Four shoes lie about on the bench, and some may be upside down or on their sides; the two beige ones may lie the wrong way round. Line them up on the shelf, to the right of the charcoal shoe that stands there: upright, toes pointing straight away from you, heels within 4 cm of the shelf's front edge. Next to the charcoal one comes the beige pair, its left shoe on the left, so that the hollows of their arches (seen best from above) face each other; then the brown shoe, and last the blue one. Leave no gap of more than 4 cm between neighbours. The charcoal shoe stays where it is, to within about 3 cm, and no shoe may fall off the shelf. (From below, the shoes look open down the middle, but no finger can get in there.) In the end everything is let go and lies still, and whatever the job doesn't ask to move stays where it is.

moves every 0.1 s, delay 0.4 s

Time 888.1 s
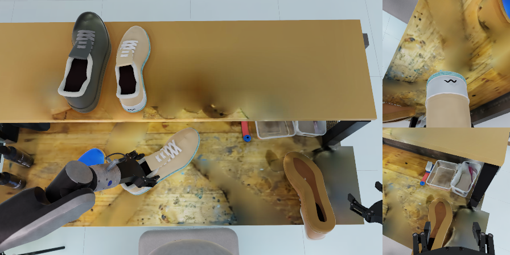C572 R602711278470558576593500537070e603717166 L473715293552581526447506585065e374669234

L501496498
hold
hold
hold
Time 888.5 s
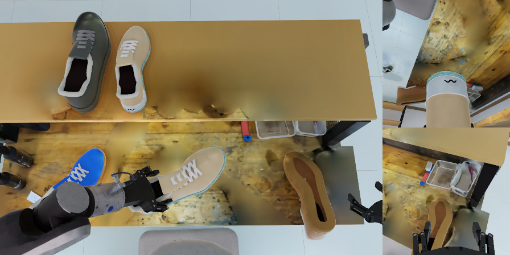C572 R602711278470558576593500537070e603717166 L480698280557579523458504591065e376661229

L500499504500499500490e501498501
L502495513499496499490e505494504
L504491527499492498490e510488509
L506487540499488498490e516483514
L506485551499484498490e521479518
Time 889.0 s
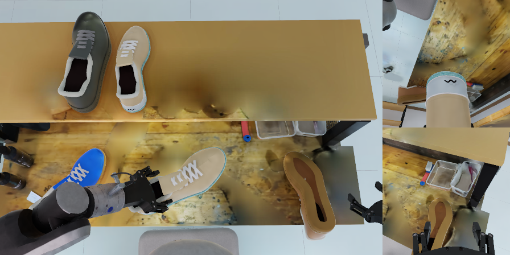C572 R602711278470558576593500537070e603717166 L480697280556579523458504591065e377660229

L506485559498482498490e527476522
L505487566498479499490e532476525
L504489569498477500490e537477528
L502493568498476501490e541480529
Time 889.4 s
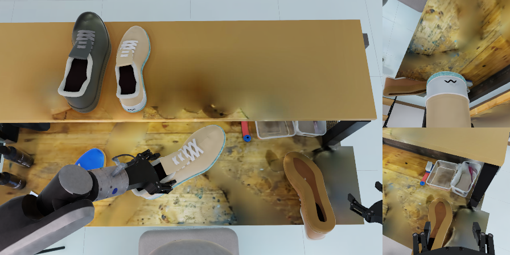C572 R602711278470558576593500537070e603717166 L482693292555578529446506584065e382655233

L500496565498475503490e544483529
L499500559498475504490e546487529
L501502551497477504490e546492527
L501505542497479504490e544496525
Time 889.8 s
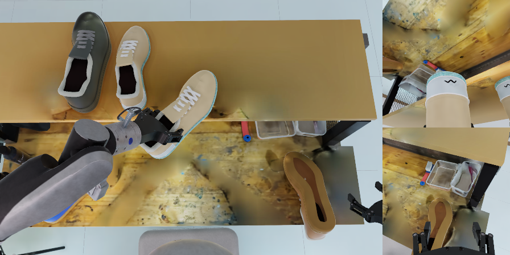C572 R602711278470558576593500537070e603717166 L484686322543578545420509560065e397645244

L502506534497481504490e541499521
L502507524497483504490e537501518
L503506517498487503490e531502514
L503505511498491503490e523502510
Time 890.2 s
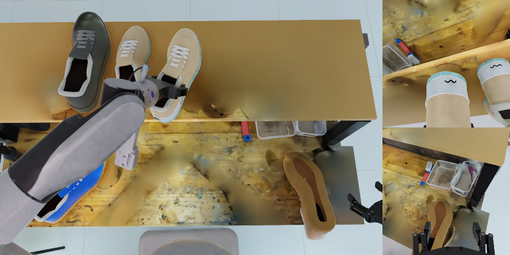C572 R602711278470558576593500537070e603717166 L484686341524581553406506533065e412641253

L501503506499494502490e515502506
L501502503e506501503
hold
hold
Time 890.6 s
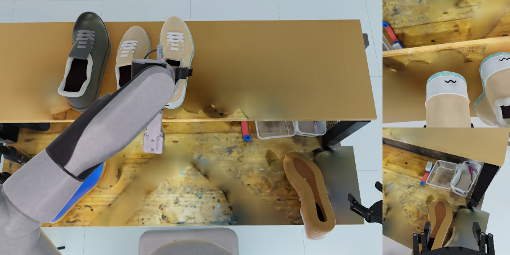C572 R602711278470558576593500537070e603717166 L486688350509584553401503512065e426641259

hold
hold
L498506501
L498512501
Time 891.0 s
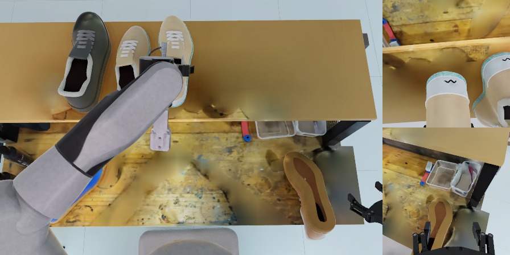C572 R602711278470558576593500537070e603717166 L486688351506585553400502508065e429642260

L498516500499501501490
L498516501
L498516501
L497515501e498500499
L497510501e499499498
L498504502
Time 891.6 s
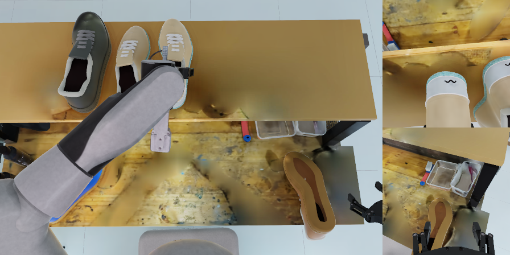C572 R602711278470558576593500537070e603717166 L486693351505585553400501509065e428642261

L500500501501500500514
L500500500500500500506
L500500500500500500505
hold
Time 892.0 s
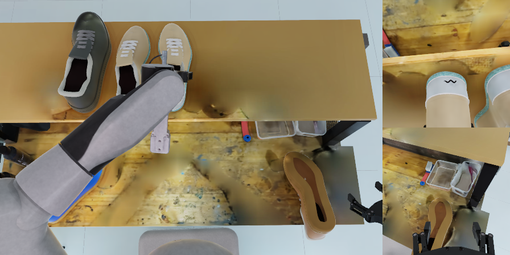C572 R602711278470558576593500537070e603717166 L485698352505585552400501509065e428643261

L500502499
L500502499
hold
L500495500
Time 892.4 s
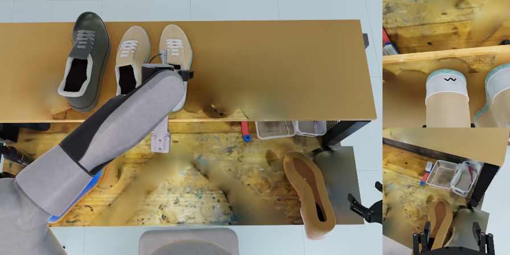C572 R602711278470558576593500537070e603717166 L485697352506584553400501508069e428643261

L499488500
L500484500
L501484500
L501485500
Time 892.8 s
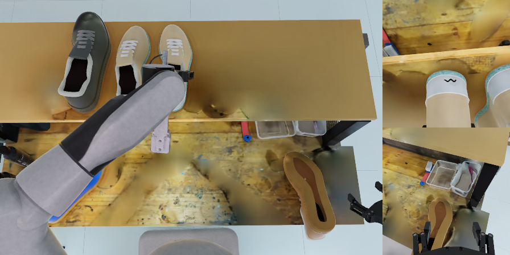C572 R602711278470558576593500537070e603717166 L485697352506585553400501509069e428643261

L501485500
L501485499
L501484499
L501484500
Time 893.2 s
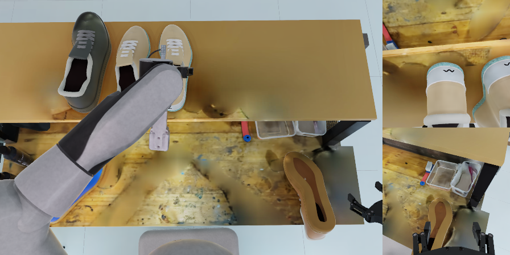C572 R602711278470558576593500537070e603717166 L485692352506585553400501508069e429642260

L502485500
L502492500
L501497500
hold
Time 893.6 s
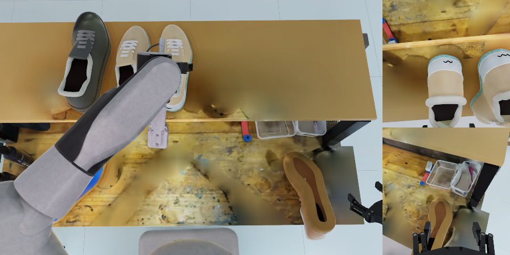C572 R602711278470558576593500537070e603717166 L485686352506585553400501508069e430641260

hold
L499499500e499500500
L496498501501502499500e493500499
L490497503502503498500e485501498
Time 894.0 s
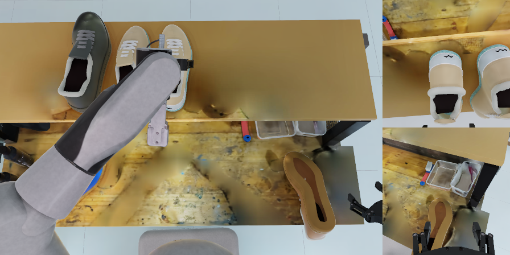C572 R602711278470558576593500537070e603717166 L485683352506585553400501509069e430641259

L484495503503504497500e476501496
L480493502503506495500e469502494
L477493500504508494500e463504491
L473493498505508494500e458507489
L473493494505510494500e455510487
L473494489505511494500e453514484
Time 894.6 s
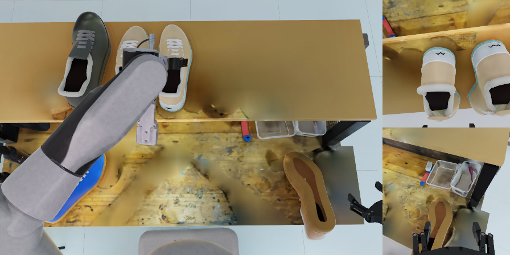C572 R602711278470558576593500537070e603717166 L481682353511583555401504514069e424641258

L473495484506512494500e452518481
L474497479506513494500e452521478
L474498475506513494500e453525475
L475500471506513495500e456529474
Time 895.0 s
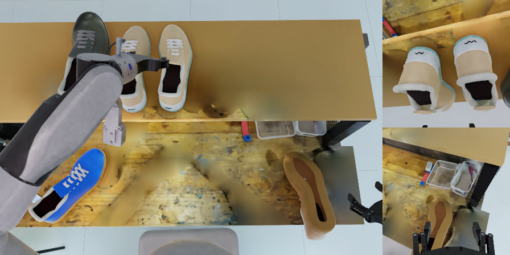C572 R602711278470558576593500537070e603717166 L470679352527576559405510530069e406646253

L477502467506513495500e459533472
L479504464506512496500e463535472
L481506463505511497500e467537472
L483507463505511497500e473537473
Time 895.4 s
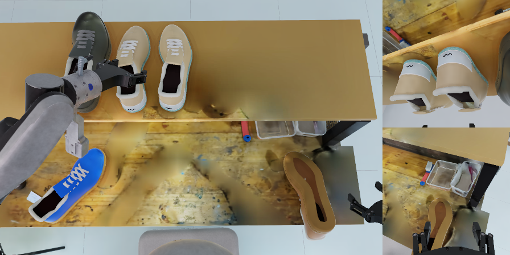C572 R602711278470558576593500537070e603717166 L460679343543569558414513549069e388655244

L485509465505510498500e477537473
L486510467505508498500e481536475
L489509470504506499500e486533478
L491509474504505499500e490528481
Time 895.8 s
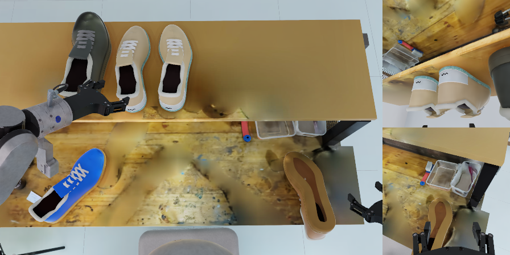C572 R602711278470558576593500537070e603717166 L453681330555563555423512562069e375667235

L494507479503504500500e493523485
L495506485502503500500e495517489
L497504491e498510494
L498502497e499505497
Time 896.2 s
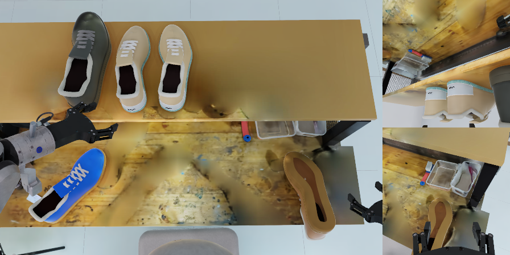C572 R602711278470558576593500537070e603717166 L448685317561559552430509571069e368680226

hold
hold
hold
hold
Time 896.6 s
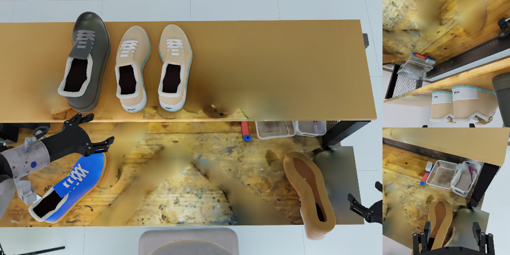C572 R602711278470558576593500537070e603717166 L446687312563558552433507574069e366686222

L498502500e500503499
L495507501e499507497
L491515503500500499500e498513494
L487523503500499498500e497519491
L481531502e497523486
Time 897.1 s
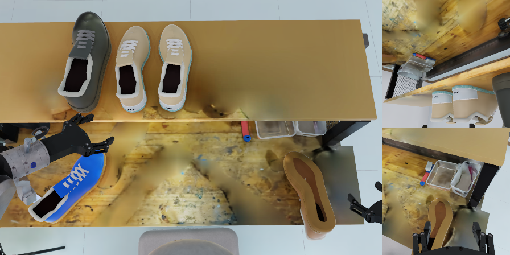C572 R602711278470558576593500537070e603717166 L446687312563558552433507574069e366687222

L476538499498499500500e498525482
L472544496497498501500e500524477
L469549492497497502500e501523472
L465553485496497504500e503520466
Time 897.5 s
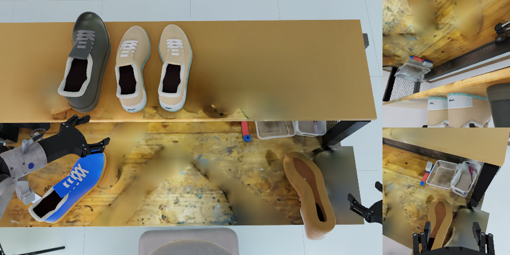C572 R602711278470558576593500537070e603717166 L442694313563557552433507574069e365692219

L461556478494497507500e506515463
L460557472492496509500e508509462
L460554467491497510500e509504461
L461550462491498511500e511499462
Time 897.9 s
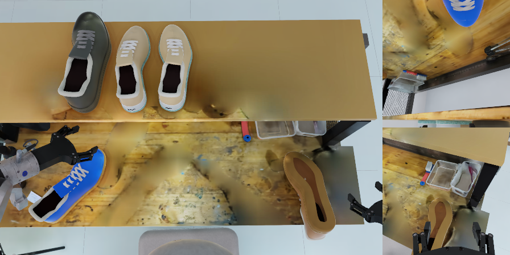C572 R602711278470558576593500537070e603717166 L428714311559561552430506571069e366702208

L464544460490498511500e511495465
L468537461490498510500e511492470
L473529465491499509500e510491476
L480521472493499507500e508492483
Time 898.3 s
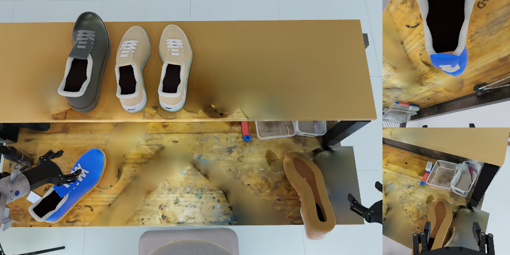C572 R602711278470558576593500537070e603717166 L411736299546575547427502568069e369704194

L489512483495500504500e505495490
L496504493e502498497
hold
hold
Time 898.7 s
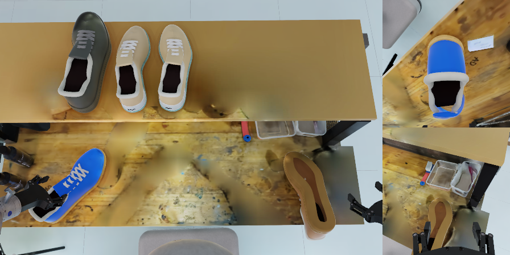C572 R602711278470558576593500537070e603717166 L399748285535586538426500567069e372702184

hold
hold
L499506500
L498512501501499500500
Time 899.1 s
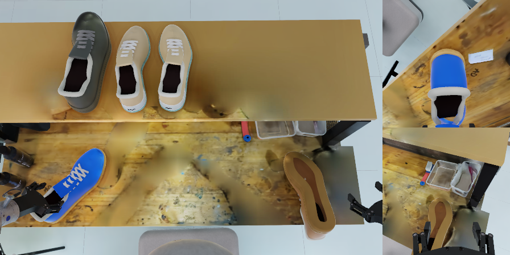C572 R602711278470558576593500537070e603717166 L398749283534587536426501567069e373701182

L497516500
L499511499e502486496
L500511499e501483498
L498516498
L500516498
L501515499
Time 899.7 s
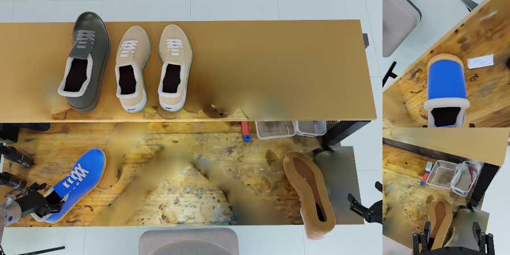C572 R602711278470558576593500537070e603717166 L397753284533586537425500567069e373701181

L501513499e500489501
L501512499e499487502
L500513498
L500509500
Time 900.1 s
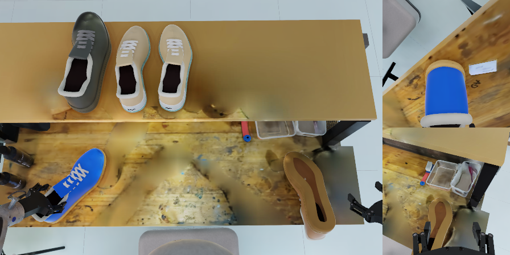C572 R602711278470558576593500537070e603717166 L397759284533587537425500566069e373697181

L500506500
L500504500500499500460
L500503500500499500460e500494501
L500502500500500500460e500494501
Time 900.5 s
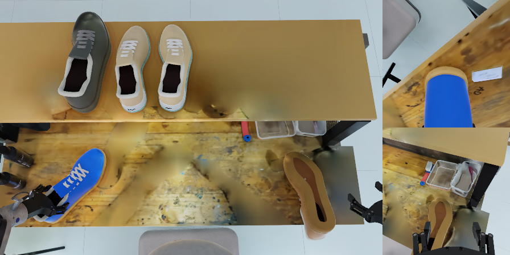C572 R602711278470558576593500537070e603717166 L397763283533586537425500567070e373694181

L500502499499500500460
L500502499499500500460
L500502499499500500460
L501496500
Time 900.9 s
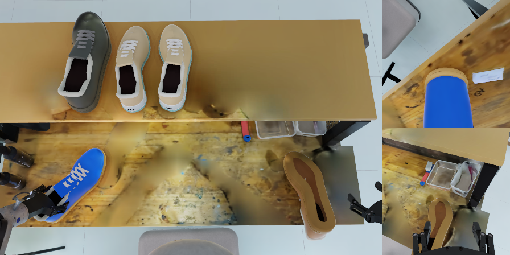C572 R602711278470558576593500537070e603717166 L397763284534586538425500566064e373693181

L501491501
L502486503
L503484505
L504488504
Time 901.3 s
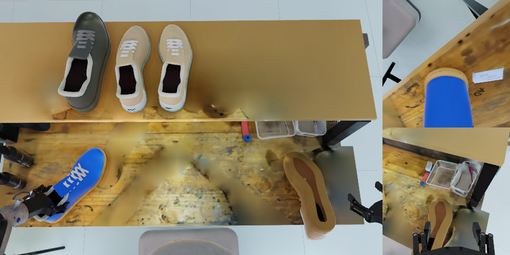C572 R602711278470558576593500537070e603717166 L397763283533587537425501566064e373693182

L504488504
L504486504e500495502
L504483505e499495502
L504485503
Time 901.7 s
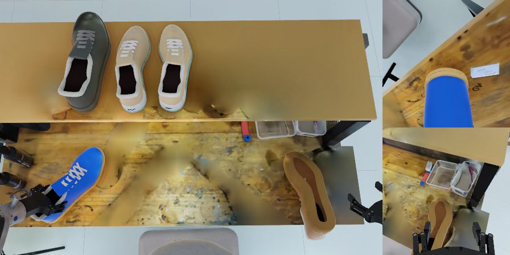C572 R602711278470558576593500537070e603717166 L397759284533587537425501566064e373692182

L504490503
L503495502
L502497501
L502497501
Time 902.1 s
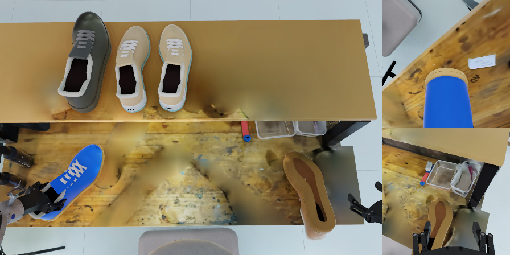C572 R602711278470558576593500537070e603717166 L398753285533587537425501566064e372692183

L502498502
L502498501
L501498501
hold
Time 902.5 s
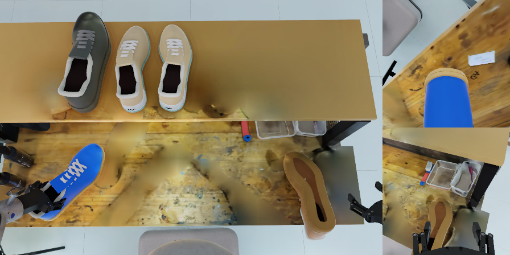C572 R602711278470558576593500537070e603717166 L398753285533587537425501566064e372691183

hold
hold
hold
L505498504501501499490e499502502
L521491512503503496490e495506510
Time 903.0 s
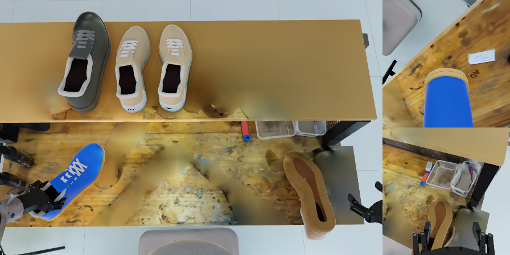C572 R602711278470558576593500537070e603717166 L399752285533587537425501566064e372692184

L542480522505507492490e490511522
L563469527506512489490e486514535
L577458526507516488490e484513546
L588450518506519489490e486509555
L592445506505522491490e489503561
L592445490505525494490e495494564
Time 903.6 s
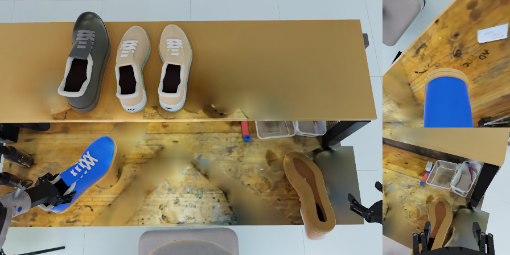C572 R602711278470558576593500537070e603717166 L414745292546580538431505572064e369695192

L585449476504525497490e500484562
L574458464502524501490e506476558
L561468458502522505490e510470551
L547478457501519508490e513468542
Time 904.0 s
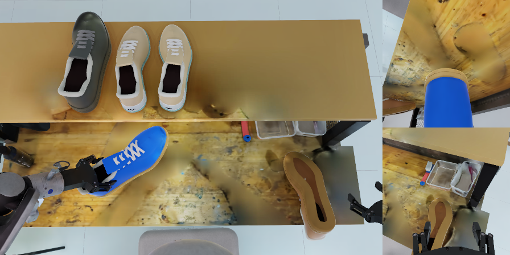C572 R602711278470558576593500537070e603717166 L450724294566570526456509589064e366696214

L534487461501516509490e514469533
L522494471501512508490e512475523
L511498483501507505490e508485512
L504499494501502502490e503494504
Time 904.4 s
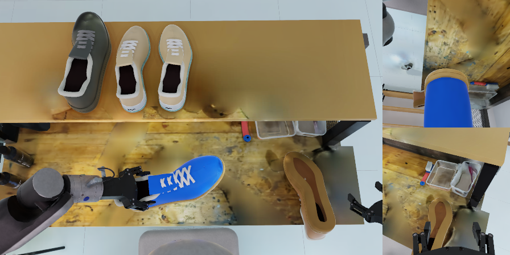C572 R602711278470558576593500537070e603717166 L476710277568573505485508599064e369687233

hold
hold
hold
hold
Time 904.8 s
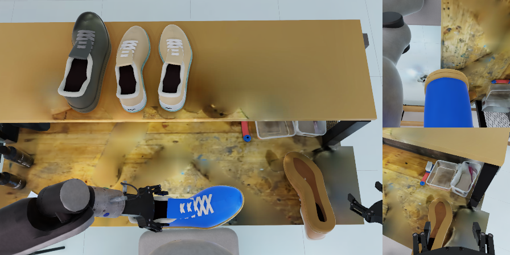C572 R602711278470558576593500537070e603717166 L481708268563578498496506600064e372680241

L501499502e501499501
L504497507500499499490e502497504
L508492514500497498490e505495508
L513488520500496496490e507492511
L517485526500495495490e510489515
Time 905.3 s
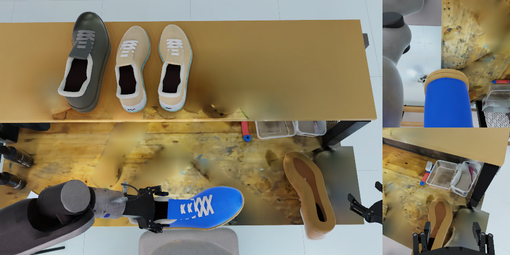C572 R602711278470558576593500537070e603717166 L482708268563578498496506600064e373679241

L520482532499493495490e513486518
L523480538499491495490e517484520
L525479543499489495490e520483522
L526480548499487495490e522482522
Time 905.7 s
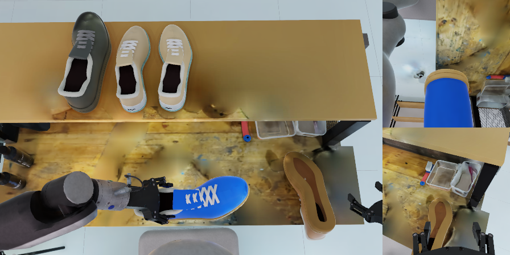C572 R602711278470558576593500537070e603717166 L487704276566575502490506599064e376676245

L527481552499486496490e526481522
L526482554499484497490e529480522
L525484556498483497490e531481521
L523487557498481498490e534481520
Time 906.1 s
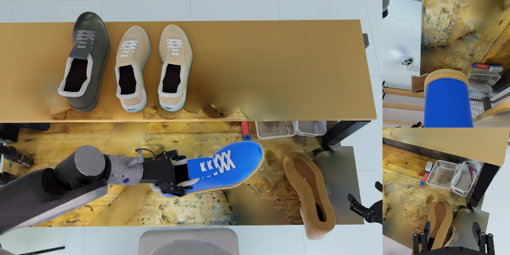C572 R602711278470558576593500537070e603717166 L497695293571570512475509596064e383670253

L520490557498480500490e537482519
L517492554498480501490e539482517
L513495551498479502490e540484514
L509497546498478504490e541485512
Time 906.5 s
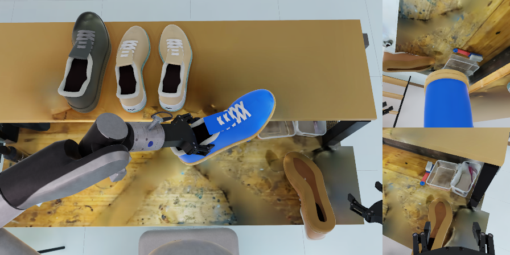C572 R602711278470558576593500537070e603717166 L506690312569568525455513589064e394663260

L507499540498479505490e541487510
L505499534498480505490e541488508
L502500529498480505490e539490505
L500500523498482506490e538492504
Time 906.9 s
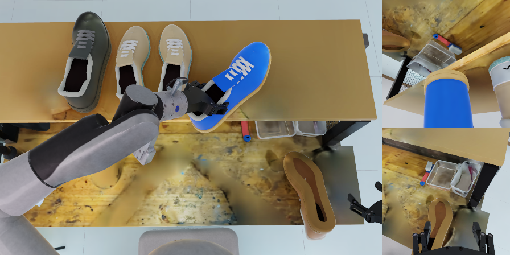C572 R602711278470558576593500537070e603717166 L512687334557571542431514571064e409656267

L499501517498484506490e536494502
L499500512498485506490e532495501
L498500508498487505490e529497500
L498499504498489504490e524497499
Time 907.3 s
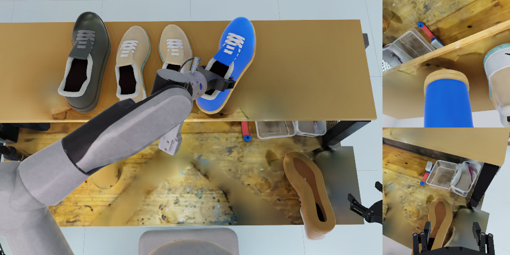C572 R602711278470558576593500537070e603717166 L513688348535577553411510544064e426652269

L497499503499491504490e519498498
L498498502500493503490e514499499
L499499501500496502490e508499499
L499499501e503500499
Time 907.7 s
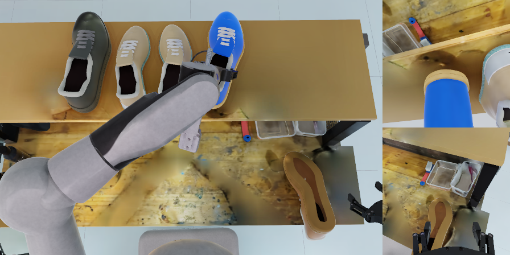C572 R602711278470558576593500537070e603717166 L513689350519581555404505526064e437650270

L498498502
L498498502
L498499502
L498499501
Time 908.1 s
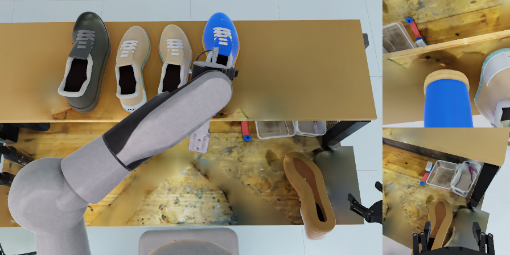C572 R602711278470558576593500537070e603717166 L513689350514582555402502521064e442650269

L498499501
hold
L498505502
L498511503
L499516504
L498517504500501500490e499498499
L498516504e499497498
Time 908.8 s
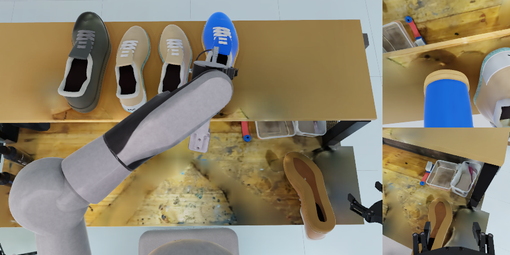C572 R602711278470558576593500537070e603717166 L512689351513582556402502520064e442650269

L496508503
L498502501
L499502500
L499502500500499500514
